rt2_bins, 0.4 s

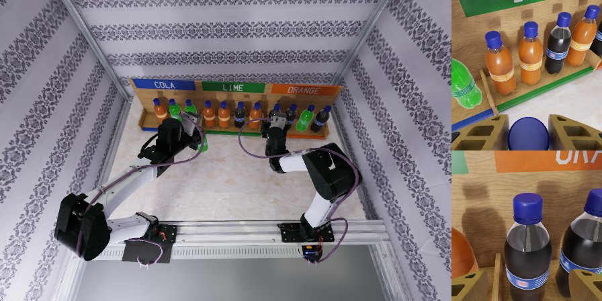R 449 -211 136, 97 -20 -15, -20 -98 1, 60. L 360 114 206, 78 -45 -43, -50 -86 -1, 28. Camera -104 1 848, 49 1 -87, 0 -100 -1

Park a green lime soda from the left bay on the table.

0 128 128 128 128 128 128 98 122 111 102 127 129 122 255
